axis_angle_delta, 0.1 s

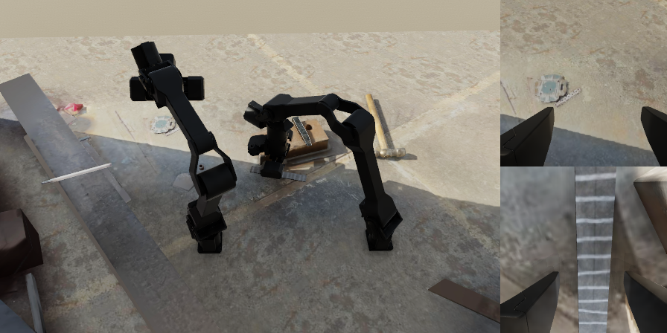R 250 34 27, -2 -4 -100, 97 -25 -1, 43. L 301 324 297, 76 -1 -66, -1 -100 0, 58. Camera -685 114 1097, 66 0 -75, -1 -100 -1

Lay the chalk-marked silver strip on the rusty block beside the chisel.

right position: 0.0 -0.1 -1.1; rotation: -0.17 0.53 0.83 0.2; gripper: 4.4
left position: 0.0 0.0 0.0; gripper: 6.0
